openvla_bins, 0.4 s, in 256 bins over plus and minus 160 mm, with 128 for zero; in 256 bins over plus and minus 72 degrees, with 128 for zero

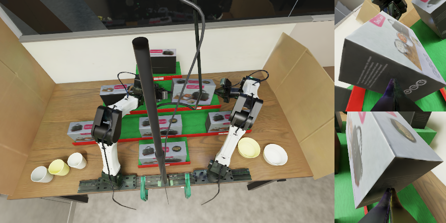R 276 -117 1004, -85 -11 51, 33 -87 36, 0. L 15 -110 975, 94 -9 34, 3 98 17, 0. Camera 972, -3 -54 -84

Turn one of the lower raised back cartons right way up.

125 127 131 131 127 127 0 133 125 130 131 128 128 0
